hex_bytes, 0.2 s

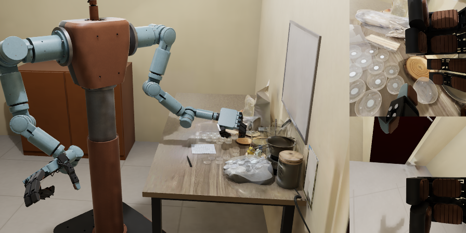R -376 662 1060, 63 70 -34, 56 -11 82, 145, tips -79 -43 124, -125 -204 92, -101 -217 86, -14 -82 62, 5 -92 53. L 327 782 1848, 11 83 55, 99 -15 2, 35, tips -70 77 104, -76 125 112, -51 131 109, -12 82 61, 8 91 52. Base. Head 49 46. Camera 840, 0 34 94, 100 0 0

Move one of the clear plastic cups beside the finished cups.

8008008008008008000198008008008008008008008008008008008008008008007E27FC7E38177E07F6C1D800800800800800800800800800800800800800800800800800800800800
